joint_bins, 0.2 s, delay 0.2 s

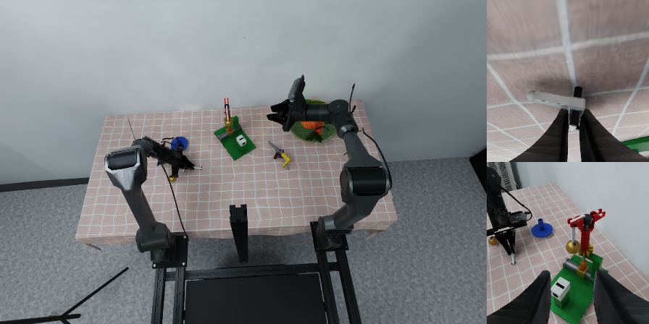R joints -5 89 -68 72 63 -98, 372 -127 287, 39 82 -42, 90 -44 -1, 32. L joints 9 119 -60 -47 54 -37, 327 210 19, -3 -59 -80, 98 -17 8, 7. Camera -187 8 1011, 46 -2 -89, -8 -100 -2

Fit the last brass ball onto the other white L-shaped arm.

128 128 128 128 128 128 82 129 117 123 135 140 116 0
